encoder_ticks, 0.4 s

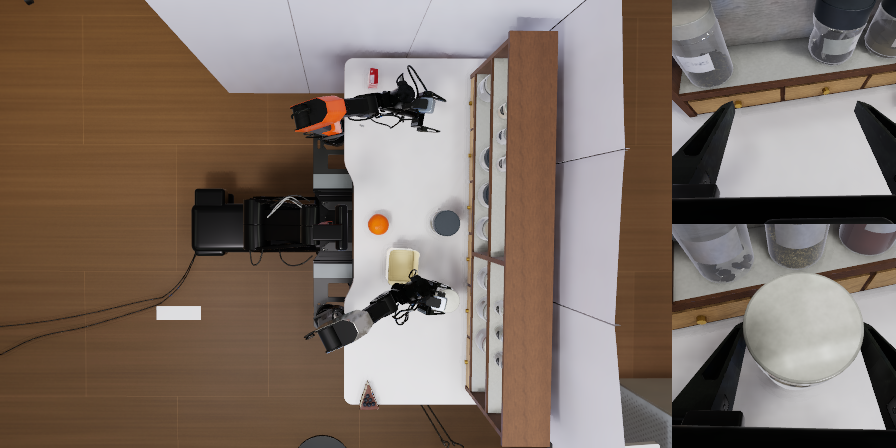R joints 28 94 -53 -4 -33 25, 379 -230 150, 85 -19 -49, -22 -98 -1, 76. L joints 13 76 -43 -11 -20 9, 338 351 201, 92 -15 -36, -16 -99 0, 92. Camera 10 55 2001, 1 -3 -100, 100 2 1
2367,3123,1448,2000,1671,2330,76,2197,2908,1561,1923,1815,2147,92

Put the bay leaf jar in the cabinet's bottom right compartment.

2341,3142,1497,1956,1650,2347,64,2197,2908,1561,1923,1815,2147,94
